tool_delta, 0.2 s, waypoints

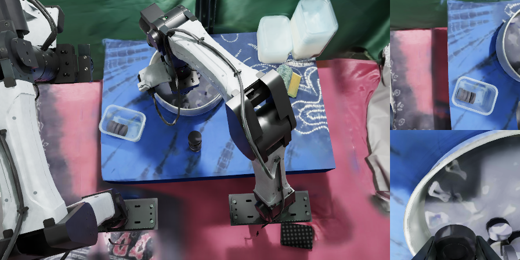R -41 753 354, 3 100 -2, -32 3 95, 31. L -266 563 311, -1 89 46, 100 -1 3, 98. Camera 869, -1 95 30, 100 1 0

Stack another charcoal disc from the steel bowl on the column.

R507426477498501504494 L500500500500500500500
